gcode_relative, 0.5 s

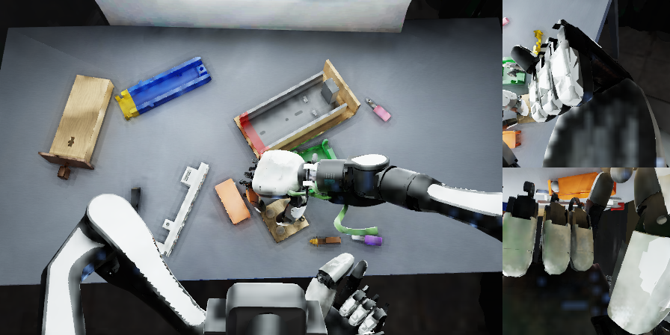R 316 -15 26, -68 36 -64, -53 -85 8, 26, tips 39 97 69, 40 47 75, 25 72 4, 39 72 -9, 55 69 -26. L 203 -139 200, 99 -3 -12, -11 -59 -80, 31, tips 30 -98 70, 31 -43 70, 17 -69 6, 32 -69 -7, 46 -70 -20. Camera 155 8 867, 29 2 -96, 0 -100 -2

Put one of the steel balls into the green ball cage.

T1 G91 G1 X-2.4 Y0.8 Z-0.4 A-1.1 B0.7 C0.3 S33.2
T2 G91 G1 X0.0 Y0.0 Z0.0 A0.0 B0.0 C0.0 S37.2
